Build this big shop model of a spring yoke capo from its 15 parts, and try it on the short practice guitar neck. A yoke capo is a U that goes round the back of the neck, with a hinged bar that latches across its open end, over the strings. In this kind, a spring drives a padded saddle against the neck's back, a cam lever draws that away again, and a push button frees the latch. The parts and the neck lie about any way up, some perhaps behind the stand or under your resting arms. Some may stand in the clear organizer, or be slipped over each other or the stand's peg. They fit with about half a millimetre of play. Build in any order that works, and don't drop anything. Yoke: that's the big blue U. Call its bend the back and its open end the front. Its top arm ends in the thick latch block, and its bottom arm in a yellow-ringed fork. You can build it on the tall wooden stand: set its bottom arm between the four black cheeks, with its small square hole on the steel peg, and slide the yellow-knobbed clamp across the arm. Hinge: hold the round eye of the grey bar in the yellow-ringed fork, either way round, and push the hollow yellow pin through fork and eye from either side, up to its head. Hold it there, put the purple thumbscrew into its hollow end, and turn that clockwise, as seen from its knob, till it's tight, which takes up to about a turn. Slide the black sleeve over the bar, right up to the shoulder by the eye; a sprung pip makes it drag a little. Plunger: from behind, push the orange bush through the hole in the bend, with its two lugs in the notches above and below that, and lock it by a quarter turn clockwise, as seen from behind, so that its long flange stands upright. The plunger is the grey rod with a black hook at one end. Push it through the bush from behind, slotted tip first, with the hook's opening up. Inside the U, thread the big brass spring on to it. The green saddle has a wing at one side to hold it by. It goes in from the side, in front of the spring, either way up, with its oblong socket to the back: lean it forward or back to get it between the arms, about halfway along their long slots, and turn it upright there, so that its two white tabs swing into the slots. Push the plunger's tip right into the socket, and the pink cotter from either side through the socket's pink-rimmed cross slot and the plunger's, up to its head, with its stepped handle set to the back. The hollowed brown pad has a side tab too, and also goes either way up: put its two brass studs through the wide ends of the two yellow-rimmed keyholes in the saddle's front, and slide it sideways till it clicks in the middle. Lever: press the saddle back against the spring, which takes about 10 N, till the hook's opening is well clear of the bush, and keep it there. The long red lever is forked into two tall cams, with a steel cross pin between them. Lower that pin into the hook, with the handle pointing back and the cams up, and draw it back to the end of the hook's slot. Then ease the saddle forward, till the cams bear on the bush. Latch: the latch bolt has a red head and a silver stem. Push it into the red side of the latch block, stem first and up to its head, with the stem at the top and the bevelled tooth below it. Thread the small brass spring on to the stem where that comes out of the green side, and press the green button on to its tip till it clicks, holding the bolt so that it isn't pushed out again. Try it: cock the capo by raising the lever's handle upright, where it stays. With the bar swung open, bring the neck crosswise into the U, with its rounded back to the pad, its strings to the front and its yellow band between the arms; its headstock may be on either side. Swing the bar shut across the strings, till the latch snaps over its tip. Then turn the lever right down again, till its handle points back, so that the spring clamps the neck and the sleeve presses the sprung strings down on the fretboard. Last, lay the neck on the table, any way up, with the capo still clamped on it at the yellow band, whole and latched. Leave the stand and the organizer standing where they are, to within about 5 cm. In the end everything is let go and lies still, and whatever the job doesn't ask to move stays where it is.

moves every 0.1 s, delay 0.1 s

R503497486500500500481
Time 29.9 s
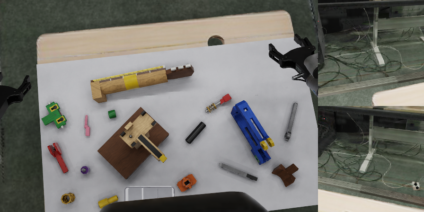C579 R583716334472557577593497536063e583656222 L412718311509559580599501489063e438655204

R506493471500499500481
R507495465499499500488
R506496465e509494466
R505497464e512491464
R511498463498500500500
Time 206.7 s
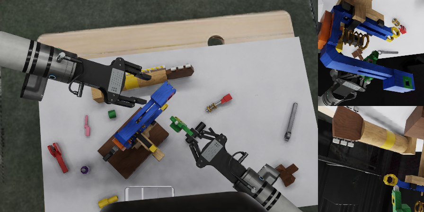C579 R520701274427514567436520426009e594645193 L497674292588544485516501599044e424627252

R493500497488501513493
R494500497489501513493
R494500497488501514493
R494499498488501514493
R493499497488501513493
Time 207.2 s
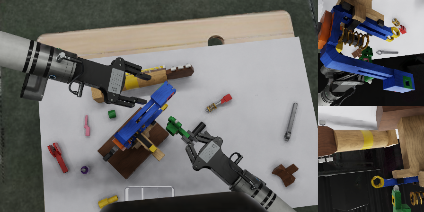C579 R518701273425510566434486427009e592647194 L497674292588544485516501599044e424627252

R493499497488501513493e490504500
R494500497488501514493e488505500
R493500497489501513493
R493499497489501513493
R493499498489501513493
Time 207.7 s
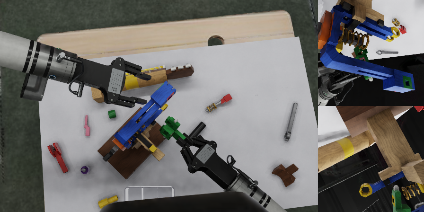C579 R515702271425507566440453435009e588649196 L497674292588544485516501599044e424627252

R493500499489501513493
R493499502493500508493
R493498503497500503493e492502499
R494499504e491502498
R493500503499500501493
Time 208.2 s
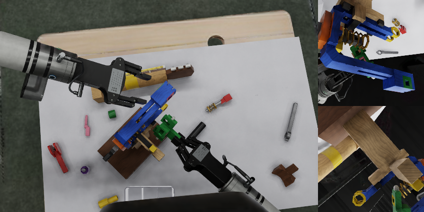C579 R512701272425504566447437444009e586651197 L497674292588544485516501599044e424627252

R494500504499500502493
R496500503
R498499502
hold
hold
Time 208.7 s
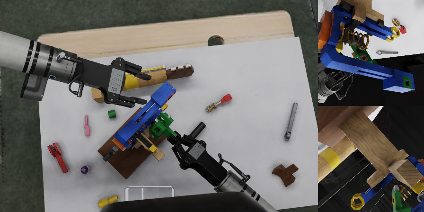C579 R510702273425504566448435444009e584651198 L497674292588544485516501599044e424627252

hold
R499501502498500500493
R498502504497501500493
R497503503
R495502503
R495500503
R495500503
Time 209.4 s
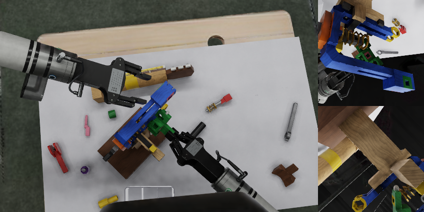C579 R509702275426505567447434447009e583651197 L497674292588544485516501599044e424627252

R495500504
R495499504
R495500504
R495500504
R496500503
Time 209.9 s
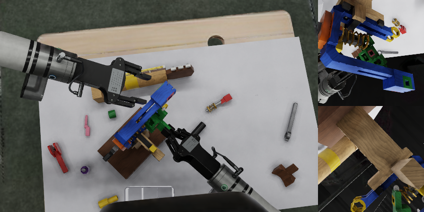C579 R506702277426505567448434447009e582652199 L497674292588544485516501599044e424627252

R496501503
R495500504
R495500504
R496500503
R495500503
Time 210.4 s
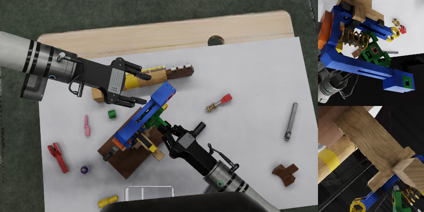C579 R505702279426505567447434447009e581653200 L497674292588544485516501599044e424627252

R495501503
R495501500502499498493
R495501497504499496493
R497501497503500497493
hold
